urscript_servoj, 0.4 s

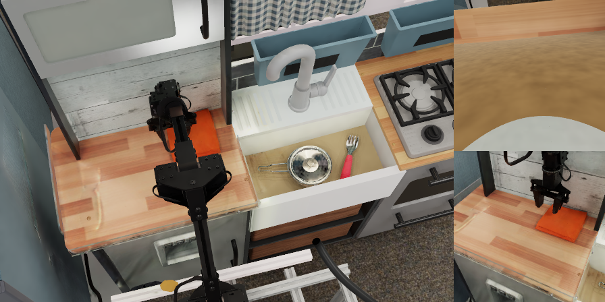R joints -1 26 1 1 62 1, 382 1 50, -1 1 -100, -6 -100 -1, 36. Camera -194 28 1100, 43 -11 -90, -24 -97 0
servoj([-0.0184, 0.4584, 0.0140, 0.0260, 1.0742, 0.0219])
rq_move(70)

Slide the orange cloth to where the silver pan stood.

servoj([0.0110, 0.5010, -0.0192, 0.0225, 1.0713, 0.0439])
rq_move(67)
